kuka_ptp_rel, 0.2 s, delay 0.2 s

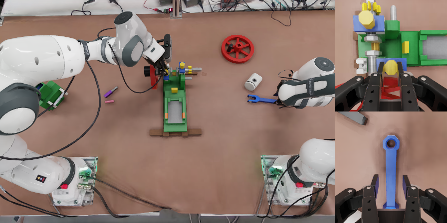R joints -24 0 25 -164 4 166 96, 359 -519 46, 2 3 -100, -99 15 -2, 41. L joints -21 17 -20 -116 -22 142 66, 456 61 188, -6 -36 -93, -100 2 5, 22. Camera -47 30 1042, 33 2 -94, -1 -100 -3

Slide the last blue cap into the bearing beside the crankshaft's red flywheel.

R: PTP_REL {A1 -0.01, A2 0.04, A3 -0.01, A4 0.04, A5 0.03, A6 0.05, A7 -0.03}
R: GRIP(40.1)
L: PTP_REL {A1 1.24, A2 0.50, A3 -0.72, A4 0.23, A5 -1.57, A6 0.63, A7 2.43}
L: GRIP(0.3)
